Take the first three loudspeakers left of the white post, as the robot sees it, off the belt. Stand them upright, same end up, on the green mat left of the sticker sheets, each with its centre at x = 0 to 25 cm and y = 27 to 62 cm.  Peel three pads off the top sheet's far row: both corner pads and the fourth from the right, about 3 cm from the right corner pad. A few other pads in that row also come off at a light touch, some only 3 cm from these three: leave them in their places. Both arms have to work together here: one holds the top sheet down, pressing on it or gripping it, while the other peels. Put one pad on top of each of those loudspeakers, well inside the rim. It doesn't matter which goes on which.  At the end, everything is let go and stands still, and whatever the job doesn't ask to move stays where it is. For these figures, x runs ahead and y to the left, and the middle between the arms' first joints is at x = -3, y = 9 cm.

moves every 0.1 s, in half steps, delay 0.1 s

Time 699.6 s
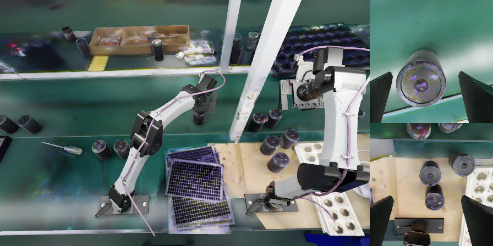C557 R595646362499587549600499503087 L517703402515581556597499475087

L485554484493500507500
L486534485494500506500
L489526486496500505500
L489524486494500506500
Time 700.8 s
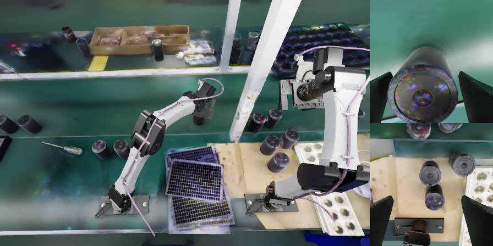C557 R595646362499587549600499503087 L515710400512583554597501476087

R493512481500496500500 L502498499500500500460
R486522464503494501500 L502498499500500500460
R472542426506488501487 L502472499502502499460
R459550398510482501487 L500446500502502499460
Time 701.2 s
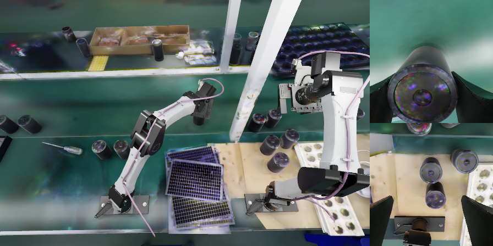C557 R594651357499588548600499504083 L515711400512583554597501476065

R446560378511474502482 L496408498502502499460
R440564379514472503490 L497370502506500494460
R429572388512470504483 L472370489514496489490
R420576397509470504489 L439388467519490485490
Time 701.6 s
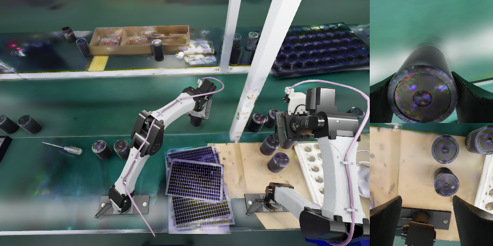C557 R584662335491584553598499518061 L512703396508587549597504476065

R407576410508466505483 L398418436514486489490
R404574419509466506489 L381436428512484490490
R398572439509470506483 L372452432514480491490
R392566457510476508489 L367464432513480494490
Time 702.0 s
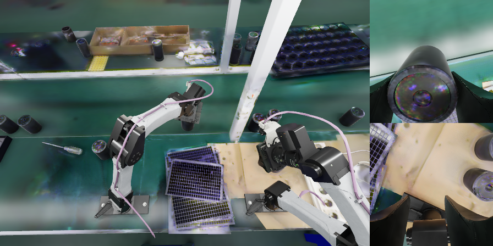C557 R564675318468582548583500555040 L494698381508586550598502481065

R385560476514480510484 L371468430511480495490
R381558483513478509490 L372470432511480495490
R378564483510470505485 L373472434513480494490
R378566480511462502490 L375474433514480496490
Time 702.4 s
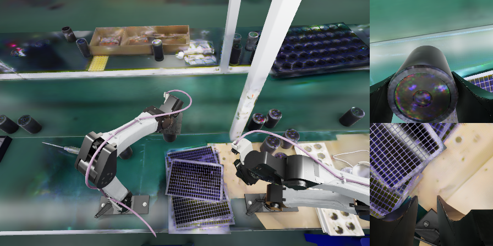C557 R541684313451575544570503572020 L473698365503586551599503490065

R380568474510452501487 L379482432514482496490
R384570469511446498492 L382488433512482497490
R407576469508450495490 L409518449509488499490
R431580470506456491500 L440542469506496498490
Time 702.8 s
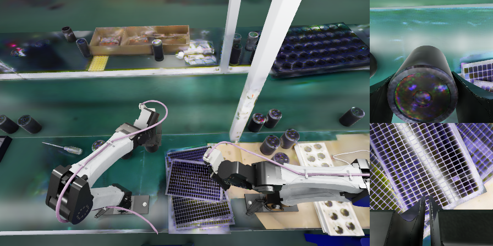C557 R521694310439571536554503584002 L455698353498584554600501501065

R458574479503470493500 L473552491
R473572484503482493500 L487546499
R493550488501488494500 L499530506505504497490
R501530490501492494500 L498524508506502498490
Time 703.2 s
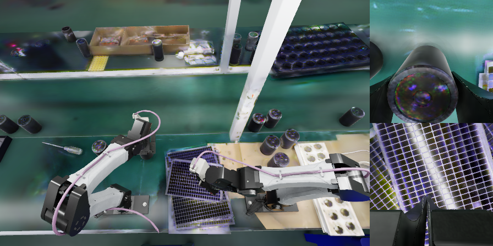C557 R512706308436572529542500591000 L450708350498584555600501502065

R501510494501494497500 L498514508
R500506496 L497506507
R501506494 L496506505
R500506496 L496506505
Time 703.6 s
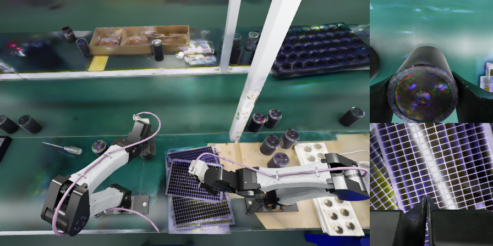C557 R512707308436572528541500591000 L450709350499583555600501502065

R500504496 L496506505
R502504496 L496506505
R501502497 L496506505
L496506505
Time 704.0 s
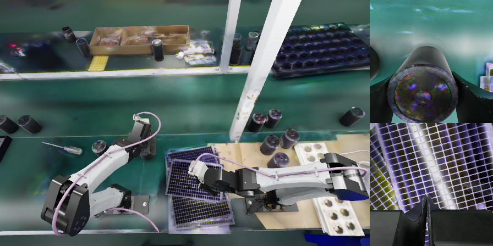C557 R512707307437572528540500592000 L450709350499583555600501502065

L496506505
L496506505
L496506505
L496506505
L496506505
R500516500 L496506505502500499523
R500532500 L496506505500500500523
R504544500 L496480505500500500520
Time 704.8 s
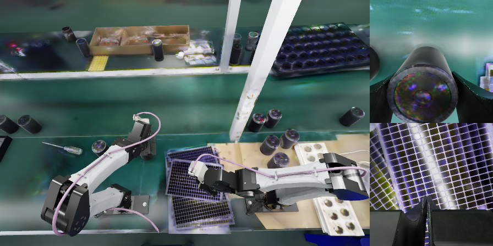C557 R511709307435571528540500592000 L450710350499583556600500502086

R509546499 L497452502
R506534498 L505398508
R506526498 L516346525513502494500
R508520497 L552358522499506491481
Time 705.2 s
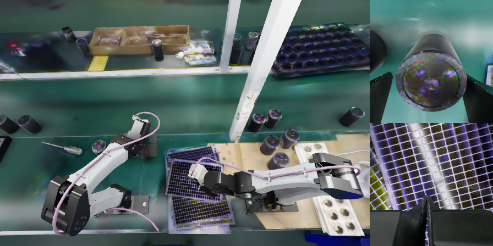C557 R512715307436572527539500592000 L448702347495587549600504502087

R511518498 L581396505480510491481
R514520496 L612448486458512493466
R520524494 L628476474445512492477
R518524495 L630488474443510491465
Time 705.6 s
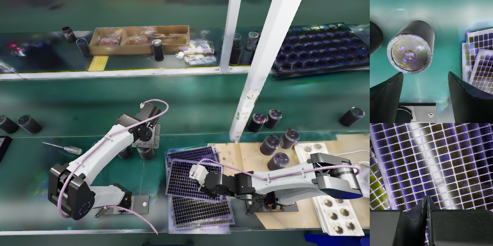C557 R512716307434570528539500592000 L460692344496596528599507492046

R518524495498502494500 L629496475443508491477
R518524495497502492500 L610518480459504491482
R519524497497502492500 L594538483475502490494
R519524497497502492500 L565556487489498490500
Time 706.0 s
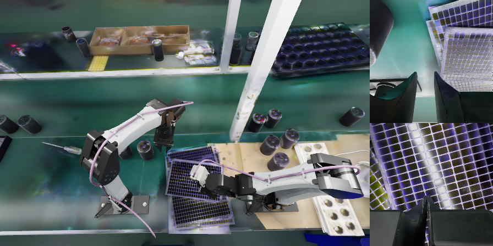C557 R512716307434569529539499592000 L475696341495600502599505486020

R518524495497502492500 L549568495496498490500
R518524495496502490500 L526574488495496496500
R519524497496502490500 L514574484491498501500
R518524495496502490500 L510544486494498502500
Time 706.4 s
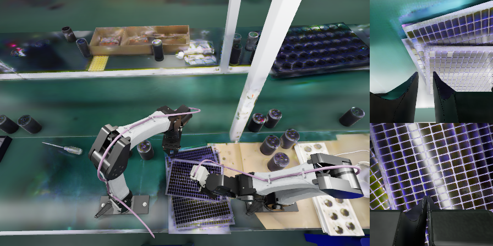C557 R512716307434569529540499592000 L481709341499600501599502486018

R518524495496502490500 L509518487
R518524495496502490500 L509502492
R517522497495502492500 L510500494
R518524495495502492500 L508498495
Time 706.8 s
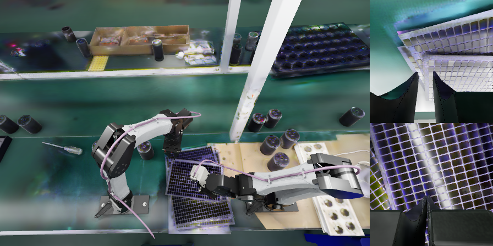C557 R512715307434569529540499592000 L481711340498600500599502487018

R518524495495500492500 L508498495
R518524495495500492500 L507498496
R518524495495500492500 L505498497
R518524495495502492500 L504500500
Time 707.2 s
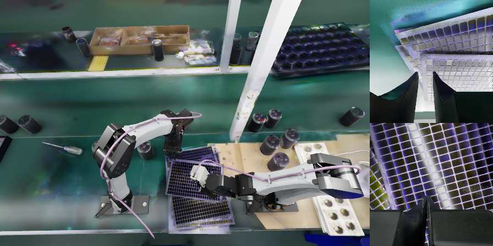C557 R512715307434569529540499592000 L482711340498600499599502487018

R518524495496502490500
R518524495496502490500
R518524495495502492500
R518524495495500492500
R518524495495500492500
R518524495495502492500
R518524495495500492500
R518524495495502492500 L503510501
R518524495496500490500 L504522500
R518524495495500492500 L503528498
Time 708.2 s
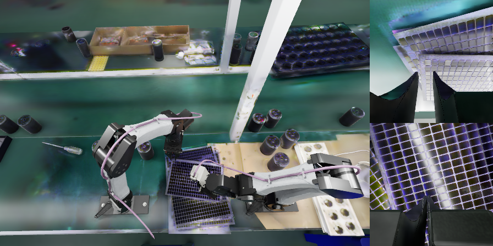C557 R512715307434569529540499592000 L483712340499600499599501487018

R518524495495502492500 L496532490
R518524495495500492500 L491532489
R518524495496500490500 L491532489
R518522495495502492500 L489522490
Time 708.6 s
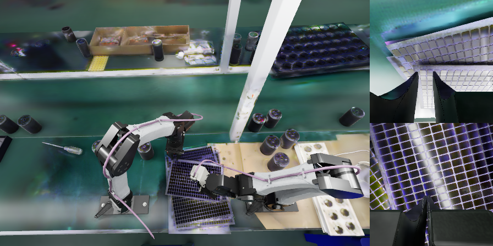C557 R512715307434569529540499592000 L484716341500600500599501487018

R518522495495502492500 L489516490
R517522497495500492500 L492510491
R517522497495500492500 L493510493
R517522497495502492500 L492510491
R518522495495500492500 L492510491
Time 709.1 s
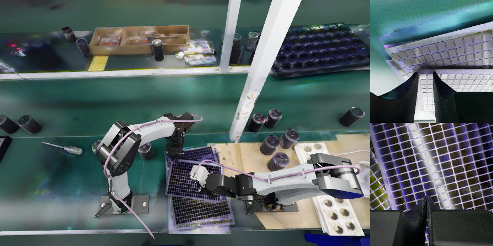C557 R512715307434569529540499592000 L484717340499600500599501487018

R518522495495500492500 L493508493
R517522497495500492500 L493506493
R517522494495500492500 L493506493
R516522492496500493500 L493506493
R516522495496500493500 L493506493
R516522495496500493500 L493504493
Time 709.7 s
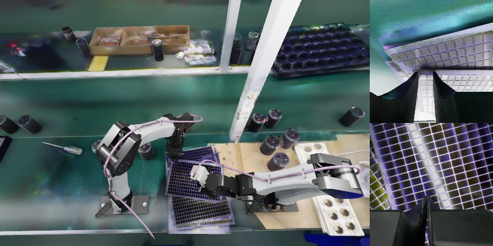C557 R512716307433569529540499592000 L484718340499600500599501487018

R517522497496500490500 L493504493
R517520494496500490500 L493504493
R516520495496500493500 L493504493
R516520495496500493500 L493504493
R517522497496500490500 L493504493
R516520495496500490500 L493504493498502501482
R516520495496500493500 L493506493497502502482
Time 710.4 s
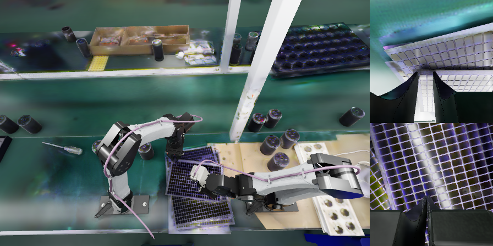C557 R512716307433569529540499592000 L484718340499600500599501487009

R516520495496500493500 L494506494497502502492
R517522497496500490500 L498506494
R517520497496500490500 L498502494
R516520495497500492500 L498500494497500499500
R516520495496500493500 L502490496500500496496
R517520497496500490500 L504482500503500493496
R517520497496500490500 L506470501506500491496
R516520495496500493500 L508458505510500486496
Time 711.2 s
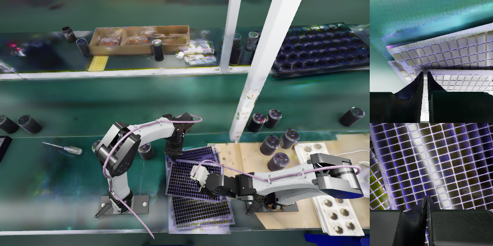C557 R512716307433569529540499592000 L483718340499600501599501487005

R514520496496500493500 L500438500503500493496
R516520495496500490500 L490422495494500502496
R516522495496500490500 L500434507
R516520495496500493500 L522448531510500489496
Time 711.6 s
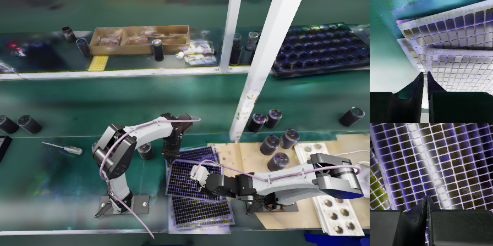C557 R512716307433569529540499592000 L479712336494600494599505486005

R516520495496500493500 L522464531511500488496
R517522497496500490500 L517468527510500489496
R516522495496500490500 L517468527511500491496
R516520495497500492500 L517468527511500491496
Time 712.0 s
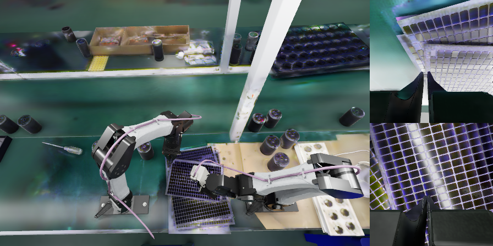C557 R512716307433569529540499592000 L481711337496600496599504486005

R516520495496500493500 L514474522509502492496
R517520497497500492500 L506482513506502494496
R517522497496500490500 L500486507
R517522497496500490500 L499490506
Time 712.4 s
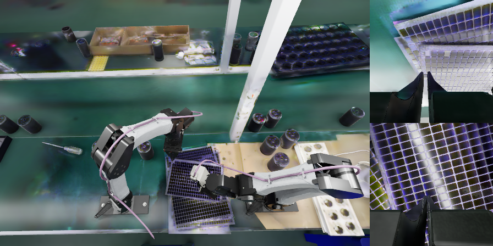C557 R512716307433569529540499592000 L482708339498600499599501486005

R517520497497500492500 L499494503
R517520497497500492500
R517522497496500490500
R517522497496500490500
R517520497496500490500 L496472500
R516520495496500493500 L488446500
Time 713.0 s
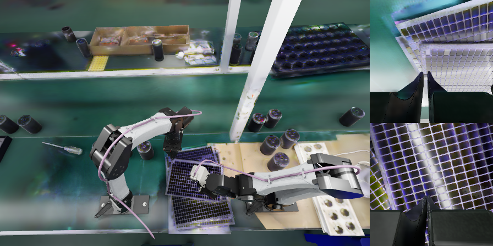C557 R512716307433569529540499592000 L482706339498600498599502486005

R516520495496500493500 L468410513
R516522495496500490500 L447390524
R516522495496500490500 L406422543505500497496
R517520497497500492500 L380464557505504497496
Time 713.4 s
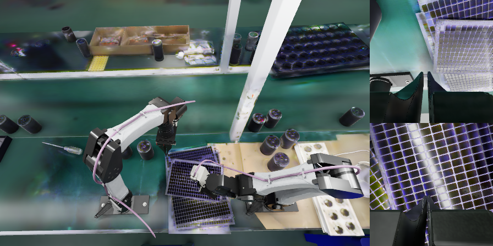C557 R512716307433569529540499592000 L473689342500600499599500489005

R517518497496500493500 L369504552501506502496
R517520497496500490500 L376520543498512504496
R517520497496500490500 L415540518493516504496
R516520495496500493500 L451560505493516504496
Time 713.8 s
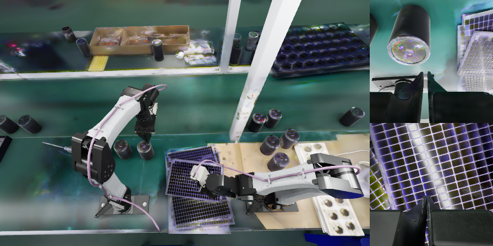C557 R512716307433569529540499592000 L452689352501600502600499492005

R516520495496500493500 L479564492493512504496
R516522495496500490500 L490558485492508505496
R516522495496500490500 L493542485490504504496
R516520495497500492500 L494530487490502504496
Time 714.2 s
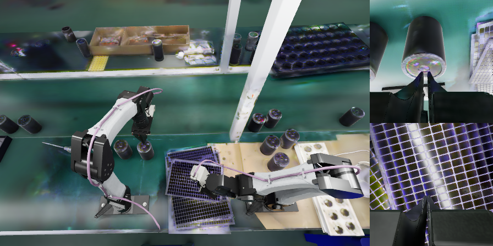C557 R512716307433569529540499592000 L451694352501600502599499487005

R517520497496500493500 L495524489493502504496
R517520497497502492500 L495524489493502504496
R517522497496500490500 L495524489493500504496
R517520497496500490500 L495524489493500504496
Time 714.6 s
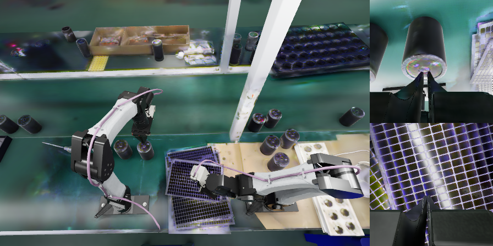C557 R512716307433569529540499592000 L451695352501600501599499486005

R517520497497500492500 L496520490493500504496
R516520495496500493500 L498514494
R517522497496500490500 L500510496
R517522497496500490500 L499508498
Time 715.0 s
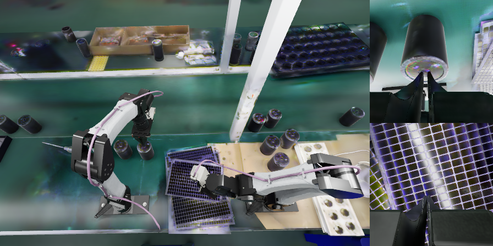C557 R512716307433569529540499592000 L450697350500600499599500486005

R516520495496500490500 L498506501
R516520495497500492500
R516520495496500493500
R517522497496500490500
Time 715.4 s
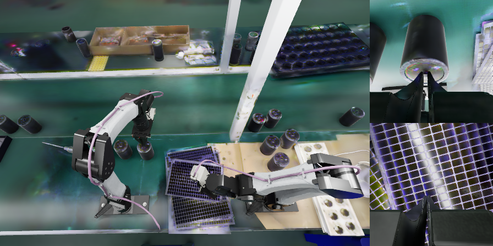C557 R512716307433569529540499592000 L450698350500600498599500486005

R517522497496500490500
R517520497497500492500 L498500501500500500517
R517520497497500492500 L498500501500500500517
R517522497496500490500 L500498500500500500513
R517522497496500490500 L509498499
R517520497497500492500 L512474497
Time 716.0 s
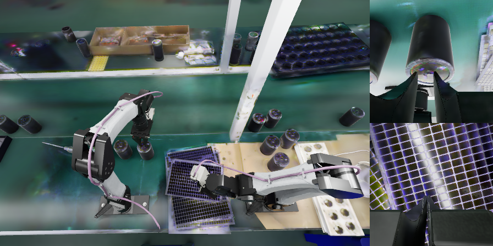C557 R512716307433569529540499592000 L449697351497600499599503486020

R516520495496500493500 L514450496
R517522497496500490500 L554442480
R517522497496500490500 L593446475508500495500
R516520495496500490500 L626468460508500495500
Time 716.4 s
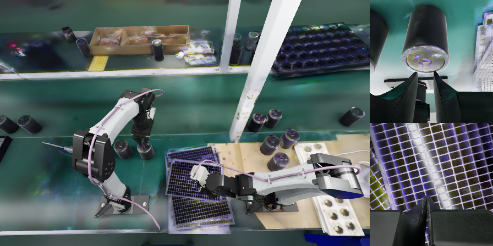C557 R512716307433569529540499592000 L455693347496600496599503484020

R516520495497500492500 L638480460509494492500
R516520495496500493500 L647490466509490492500
R517522497496500490500 L649500474507486493500
R517522497496500490500 L654510481507486493500
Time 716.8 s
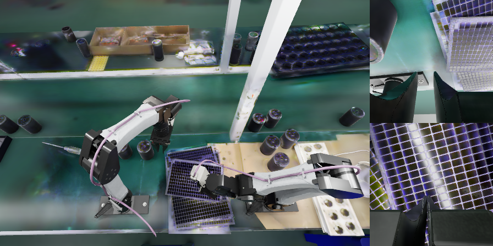C557 R512716307433569529540499592000 L477694339497600498598503480020

R517520497496500490500 L652512482506486494500
R517520497497500492500 L653510484506486494500
R516520495496500493500 L652510487506486494500
R517522497496500490500 L652514487506488494500
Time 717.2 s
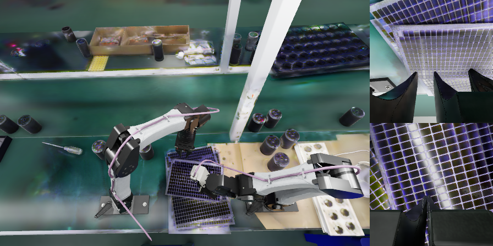C557 R512716307433569529540499592000 L501699336497600500598503482020

R517522497496500490500 L650516483506490494500
R516520495496500490500 L628528485506490494500
R516520495497500492500 L604538489504492495500
R516520495496500493500 L573542496503492498500
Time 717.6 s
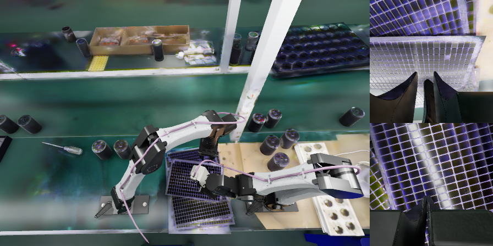C557 R512716307433569529540499592000 L522706333497600501599503484020

R517522497496500490500 L560542505505494497500
R517522497496500490500 L538520504504496495500
R517520497496500490500 L524500504504498495500
R517520497497500492500 L518484505506498494500
